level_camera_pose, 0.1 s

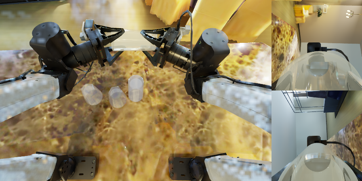R 31 309 307, -86 0 51, -1 100 -2, 58. L -45 308 305, 88 3 47, 1 -100 3, 64. Camera 544, 1 92 40, 100 -1 0
R508577327414500551499600498058 L489577326588503547501400503064

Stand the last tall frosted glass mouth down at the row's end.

R508577327414500551499600498052 L489576326588502547501400502057
